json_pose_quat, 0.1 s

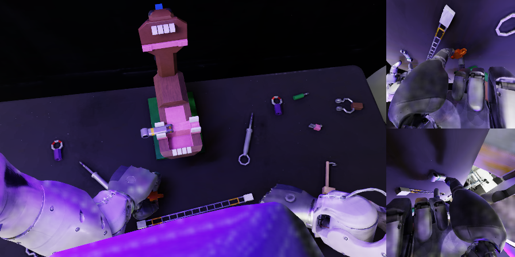R 252 -130 40, -22 49 -84, -91 -41 0, 32, tips -49 -71 195, -47 -115 200, -27 -77 97, -7 -80 92, 12 -87 82. L 363 82 24, -1 -17 -99, 100 -6 0, 18, tips -45 78 187, -44 111 193, -27 81 96, -7 82 90, 12 88 79. Camera 173 13 798, 42 -6 -91, -13 -99 0
{"right": {"position": [0.252, -0.130, 0.040], "rotation": [0.151, -0.807, 0.520, 0.236], "gripper": 0.032, "thumb": [-0.049, -0.071, 0.195], "index": [-0.047, -0.115, 0.200], "middle": [-0.027, -0.077, 0.097], "ring": [-0.007, -0.080, 0.092], "little": [0.012, -0.087, 0.082]}, "left": {"position": [0.363, 0.082, 0.024], "rotation": [0.059, 0.727, 0.682, -0.063], "gripper": 0.018, "thumb": [-0.045, 0.078, 0.187], "index": [-0.044, 0.111, 0.193], "middle": [-0.027, 0.081, 0.096], "ring": [-0.007, 0.082, 0.090], "little": [0.012, 0.088, 0.079]}}

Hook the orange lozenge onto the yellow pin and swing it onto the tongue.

{"right": {"gripper": 0.034, "thumb": [-0.049, -0.072, 0.195], "index": [-0.046, -0.114, 0.200]}, "left": {"position": [0.364, 0.082, 0.044], "rotation": [0.059, 0.726, 0.682, -0.064], "gripper": 0.009}}
